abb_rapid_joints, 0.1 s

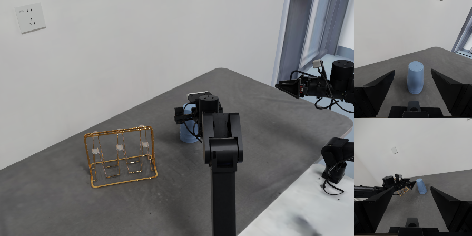R joints 3 18 37 -22 -21 18, 218 -232 315, 92 39 -10, 34 -88 -34, 90. L joints -43 116 78 26 -13 -3, 467 -78 184, 84 -48 -24, -49 -87 1, 90. Camera -265 710 859, 60 -58 -56, -70 -71 -1
T_ROB_R: MoveAbsJ [3.0,18.5,37.3,-21.9,-20.6,18.1], vmax, fine, tool0;
T_ROB_R: g_MoveTo 90.4;
T_ROB_L: MoveAbsJ [-42.7,116.2,77.9,25.7,-13.2,-3.0], vmax, fine, tool0;
T_ROB_L: g_MoveTo 90.4;

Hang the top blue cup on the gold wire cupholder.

T_ROB_L: MoveAbsJ [-43.1,118.4,79.8,25.3,-13.8,-2.7], vmax, fine, tool0;
